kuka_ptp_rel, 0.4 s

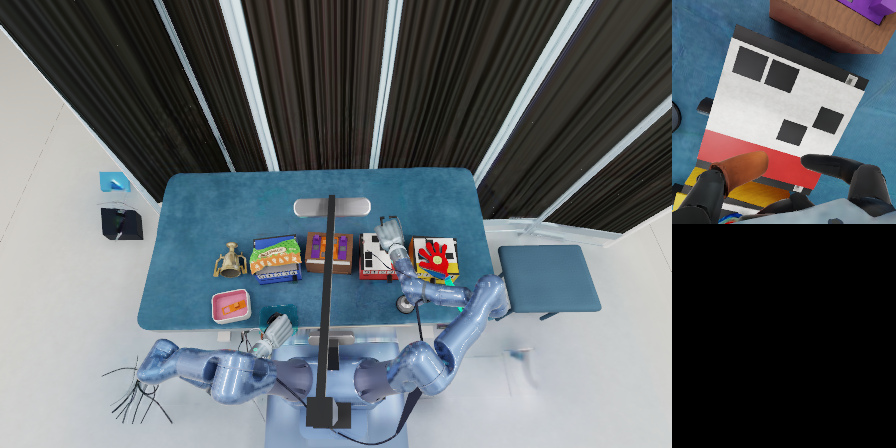R joints 44 -70 36 -117 -11 58 -85, 457 -183 186, 8 3 -100, 94 34 8, 25, tips 3 102 110, -8 124 134, -13 79 74, -29 84 66, -47 88 59. L joints -12 -86 18 -115 82 68 112, 189 224 53, 24 44 -86, 59 -77 -23, 72, tips 1 86 129, 13 151 136, 23 76 91, 36 81 75, 55 88 71. Camera -86 -26 1383, 46 1 -89, -1 -100 -2

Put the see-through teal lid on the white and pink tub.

R: GRIP(30.6)
L: PTP_REL {A1 -3.82, A2 2.10, A3 7.11, A4 0.69, A5 4.12, A6 -4.54, A7 22.71}
L: GRIP(57.2)
L: SET_thumb({thumb_x -0.6, thumb_y 4.5, thumb_z -3.4})
L: SET_index({index_x 0.6, index_y -6.2, index_z 0.4})
